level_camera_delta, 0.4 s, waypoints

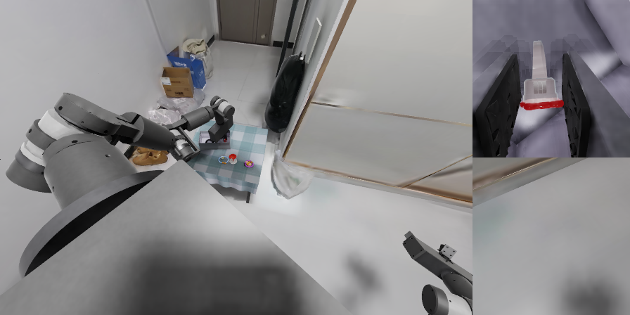R 672 652 62, 52 65 55, 72 -1 -69, 86. L -76 757 648, 4 99 13, 59 -13 80, 19. Base. Head 42 56. Camera 792, 0 83 56, 100 0 0

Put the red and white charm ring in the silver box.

R500500500 L501498500500500500515 B500500500 E499500
